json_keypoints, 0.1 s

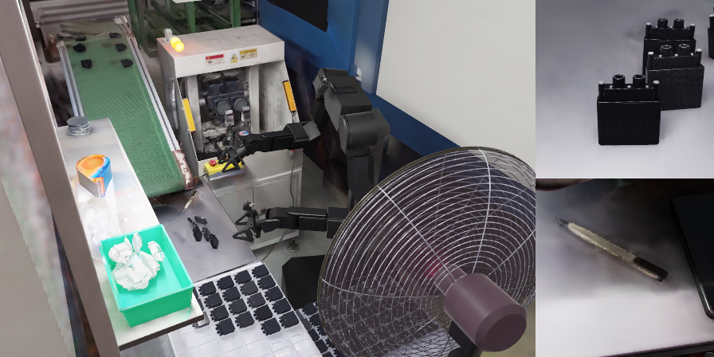R 470 -203 99, 81 16 -57, 20 -98 0, 69. L 430 160 36, 90 -16 -40, -18 -98 1, 76. Camera 468 1565 1235, -9 -82 -56, -99 11 0
{"right": {"points": [372.7, -222.3, 166.7, 460.9, -159.7, 98.5, 478.3, -246.6, 98.8]}, "left": {"points": [321.7, 179.6, 84.3, 421.4, 112.9, 36.4, 438.2, 207.1, 35.7]}}

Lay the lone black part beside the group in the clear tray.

{"right": {"points": [372.7, -222.4, 166.8, 460.9, -159.4, 98.5, 478.4, -247.2, 98.8]}, "left": {"points": [338.1, 178.5, 73.0, 437.3, 111.3, 24.2, 454.4, 206.6, 23.8]}}
